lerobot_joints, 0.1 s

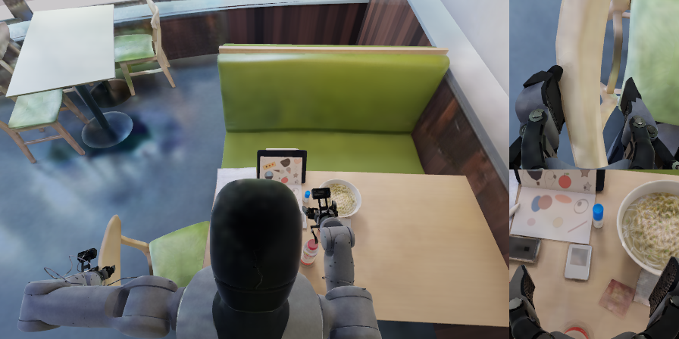R joints -89 -80 94 -126 -77 -4 63, 458 -249 211, 81 11 -58, 14 -99 0, 121. L joints 86 -7 -24 -71 -20 -7 10, 213 665 -7, 49 19 -85, 41 -91 3, 54. Camera -103 -23 1275, 57 4 -82, 5 -100 -1
{"right_j1.pos": -89.2, "right_j2.pos": -79.7, "right_j3.pos": 93.7, "right_j4.pos": -125.6, "right_j5.pos": -77.2, "right_j6.pos": -3.9, "right_j7.pos": 63.0, "right_grip.pos": 100, "left_j1.pos": 85.8, "left_j2.pos": -7.3, "left_j3.pos": -24.0, "left_j4.pos": -71.3, "left_j5.pos": -20.4, "left_j6.pos": -7.3, "left_j7.pos": 9.5, "left_grip.pos": 45}

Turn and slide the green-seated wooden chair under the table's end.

{"right_j1.pos": -89.2, "right_j2.pos": -79.7, "right_j3.pos": 93.7, "right_j4.pos": -125.6, "right_j5.pos": -77.2, "right_j6.pos": -3.9, "right_j7.pos": 63.0, "right_grip.pos": 100, "left_j1.pos": 84.3, "left_j2.pos": -8.5, "left_j3.pos": -24.8, "left_j4.pos": -71.4, "left_j5.pos": -18.8, "left_j6.pos": -7.7, "left_j7.pos": 8.3, "left_grip.pos": 43}
